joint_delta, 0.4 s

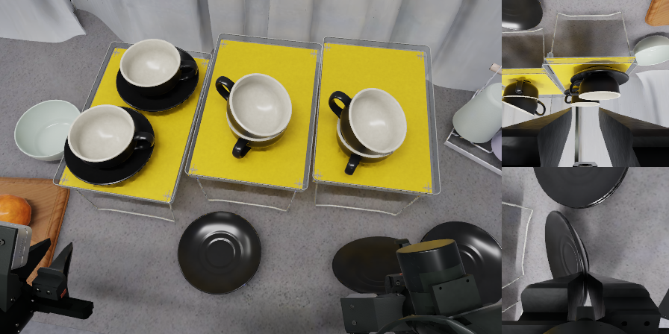R joints 13 78 24 -16 6 -84, 235 -221 119, 32 -3 -95, -94 -11 -32, 5. L joints 9 41 25 -17 14 10, 276 241 261, 80 -16 -57, 21 98 1, 28. Camera 149 -9 752, 43 1 -90, -2 -100 -2

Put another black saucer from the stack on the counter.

R275608428686103013495
